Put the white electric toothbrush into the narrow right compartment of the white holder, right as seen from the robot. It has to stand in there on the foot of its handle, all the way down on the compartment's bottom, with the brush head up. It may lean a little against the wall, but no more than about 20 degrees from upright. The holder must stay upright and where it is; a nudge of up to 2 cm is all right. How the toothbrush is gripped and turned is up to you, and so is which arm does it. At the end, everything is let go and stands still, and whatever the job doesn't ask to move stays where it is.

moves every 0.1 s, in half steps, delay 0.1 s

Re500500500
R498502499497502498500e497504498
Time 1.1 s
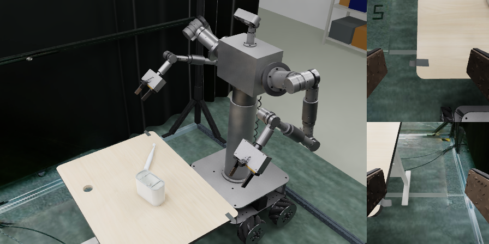C534 R432780737434562458445498583078e556758817 L556778551451580467444500583078e655774612

R496506495493506496500e493506496 L497496501
R497508491491508492500e490510493
R499510487488510489500e487512491
R500512483483512486500e486514488
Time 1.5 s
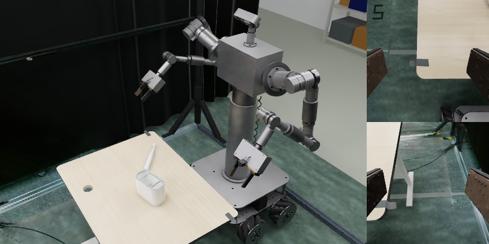C534 R432781735435562457449505586078e554759816 L556778551451580467444500583078e655774612

R497516479482514483500e484516484
R498516474482516481500e479520481
R500516471478518478500e479520481
R500518468477520477500e480518479
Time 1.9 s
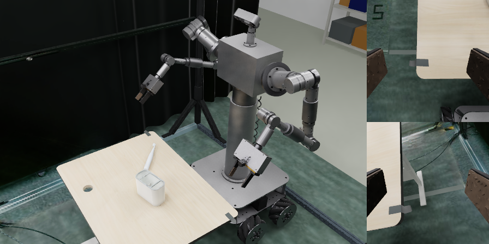C534 R432784731438565455461524589078e551762813 L556778551451580467444500583078e655774612

R500522464475520476500e480520477
R501522460475522473500e478520475
R505520457474524470500e475520473
R505518453474524470500e474520470
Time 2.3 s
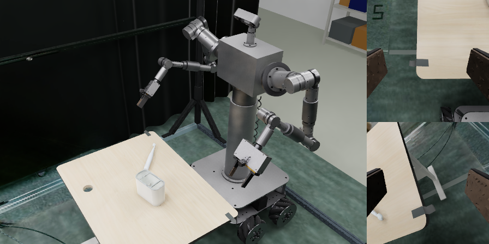C534 R433789723444568452483547586078e547766808 L556778551451580467444500583078e655774612

R506520451472526469500e475520469
R506520448474526468500e474520468
R510518446475526466500e469520464
R512516443476528464500e469520464
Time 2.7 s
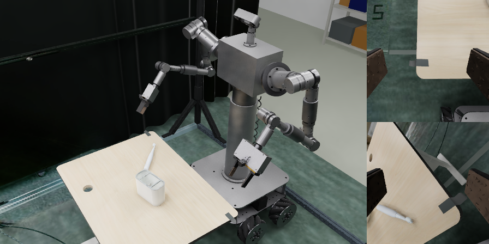C534 R434794712451570448513564575078e541770802 L556778551451580467444500583078e655774612

R513516441477528463500e468518462
R513512441477528463500e469516460
R516510441479528464500e471514461
R517510442481528463500e471512461
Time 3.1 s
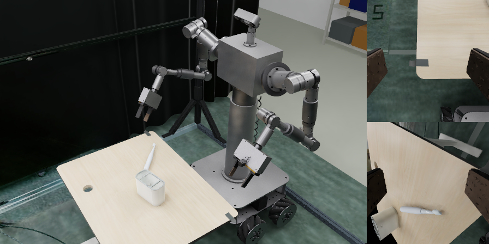C534 R438797700460573445547568557078e535774794 L556778551451580467444500583078e655774612

R519508440483526464500e469512460
R519506440483526464500e472510459
R522504442486528464500e472508459
R522502445487526465500e472508459
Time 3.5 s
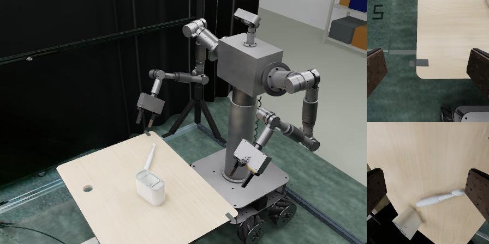C534 R442799688470576442575557535078e530776786 L556778551451580467444500583078e655774612

R521500447489524466500e474506461
R522500450491524467500e475504462
R524498451494524469500e477502463
R523498455496524471500e479502464
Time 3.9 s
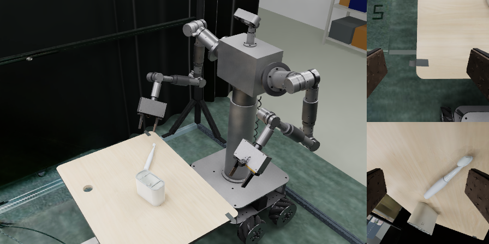C534 R447800677478578441592537515078e525777778 L556778551451580467444500583078e655774612

R522496457496522473500e481500468
R520496460497520476500e483500472
R519496465496518478500e485500473
R517496471497516479500e487498477
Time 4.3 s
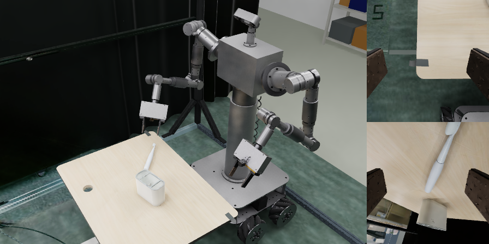C534 R452799668485580442598518499078e521777771 L556778551451580467444500583078e655774612

R515496474500514483500e487498477
R513494477500512486500e487498479
R511496481499512487500e491498484
R507496486499510490500e492498487
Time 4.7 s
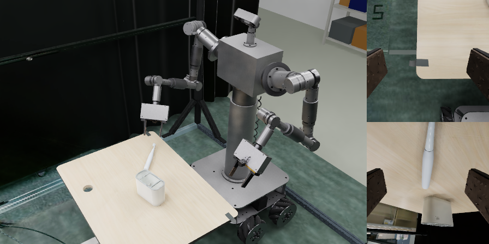C534 R456799662490581442599504488078e519777767 L556778551451580467444500583078e655774612

R506498492502506494500e494498491
R502498494e496500495
R499500497e499500497
hold
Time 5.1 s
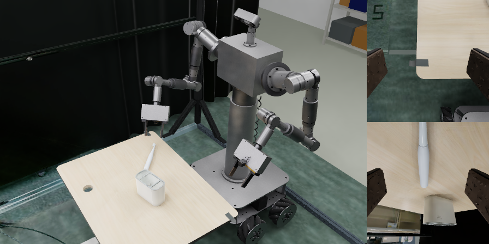C534 R457798660491582443599501485078e518777765 L556778551451580467444500583078e655774612

hold
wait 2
R492532487498502499500e501500503
R483594464e502500504
R485610466501504498500e502500504
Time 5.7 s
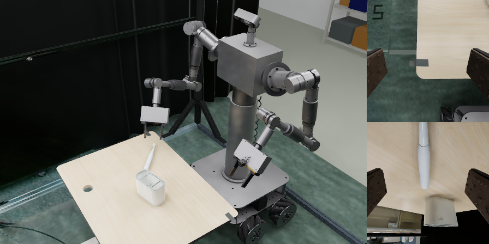C534 R456804658491581442599500484078e518777765 L556778551451580467444500583078e655774612

R496556485e502500501
R501512498
hold
hold
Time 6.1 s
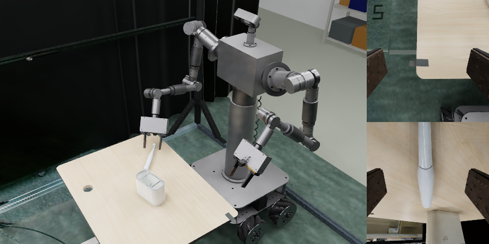C534 R455815655490582444598500483078e518777766 L556778551451580467444500583078e655774612

hold
R497510493500500500489
R496518485500498500489
R497520483500498500495
R497518483
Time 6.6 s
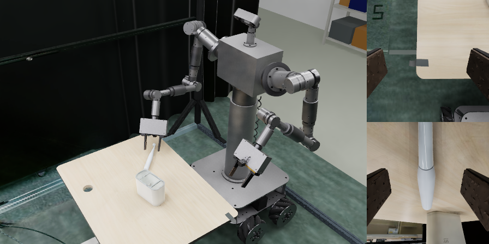C534 R454817653491582443598499483069e518777765 L556778551451580467444500583078e655774612

R498512489
R498512492500500500489
R498514492500500500489
R499514490500500500495
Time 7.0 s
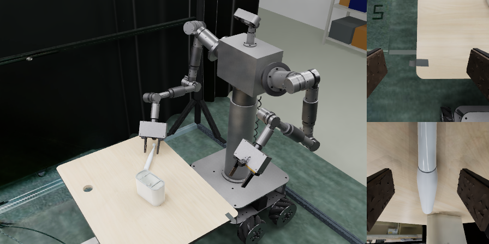C534 R454820651491582443598499483060e517777764 L556778551451580467444500583078e655774612

R498510492500500500489
R498510492500500500489
R499506494499500502460
R500502500500500500460
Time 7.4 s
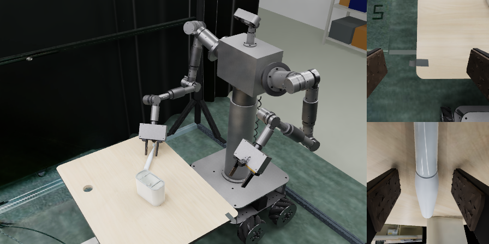C534 R454822649491582443598499483040e516777763 L556778551451580467444500583078e655774612

R502500501500500500469e491502506
R500500500500500500479
R500500500500498500479
R499500502500500500479
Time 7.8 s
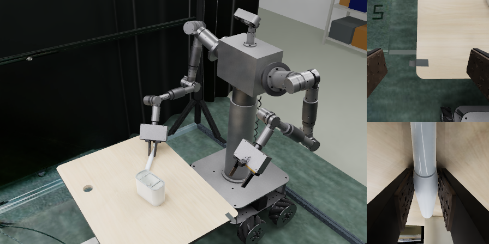C534 R455822648491582443599499483023e516777763 L556778551451580467444500583078e655774612

R500488500
R500476500
R500472500
R500472500
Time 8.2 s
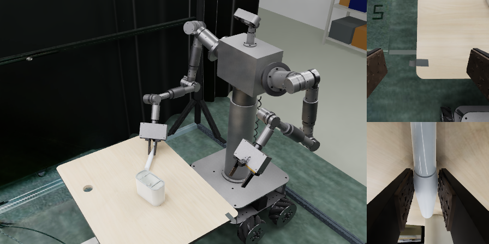C534 R455820649491582443599499483023e516777763 L556778551451580467444500583078e655774612

R500480500
R500492500
hold
hold
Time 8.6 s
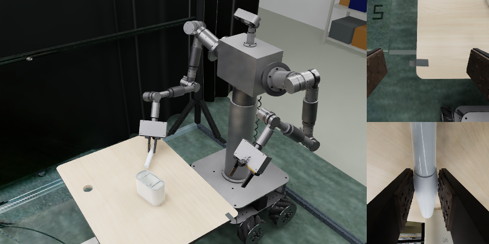C534 R454816649491582443599500483023e515777762 L556778551451580467444500583078e655774612

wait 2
R499498497501498503490e498500499
R499496494502492508490e497500498
R498492489504486515490e494500494
R497486483504480522490e494498491
R496480478506474531490e492498490
R496474473508468534490e490498486
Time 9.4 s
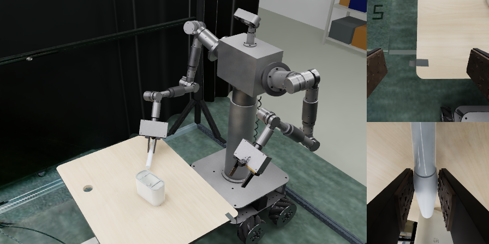C534 R454814646487582444599513496023e514776761 L556778551451580467444500583078e655774612

R495468468509464540490e488496482
R495462465512460547490e488496482
R494458462513456552490e486496481
R494450459514456555490e485496480
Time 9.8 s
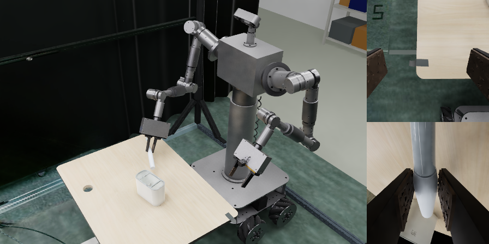C534 R453808640476580446587543525023e511776757 L556778551451580467444500583078e655774612

R495444458517454557490e484494477
R496438456519452561490e484494477
R496432456520454564490e484494477
R499426456521456565490e484492477
